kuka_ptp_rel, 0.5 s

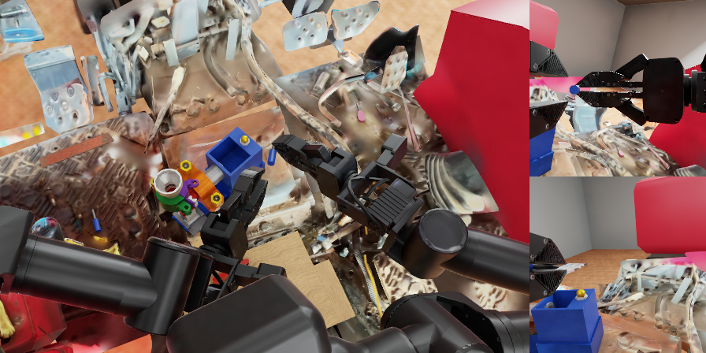R joints 42 -69 -21 -152 -152 -25 -14, 442 -208 316, 85 42 -31, -30 -7 -95, 5. L joints 67 161 60 -141 63 45 62, 384 -136 330, 69 -70 -18, -30 -6 -95, 28. Camera 7 4 1167, 41 -16 -90, -38 -93 0

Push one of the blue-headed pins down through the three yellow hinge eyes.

R: PTP_REL {A1 -0.03, A2 0.00, A3 0.10, A4 0.05, A5 0.05, A6 0.02, A7 -0.02}
R: GRIP(0.0)
L: PTP_REL {A1 1.43, A2 1.30, A3 1.12, A4 2.40, A5 -0.05, A6 0.49, A7 -0.67}
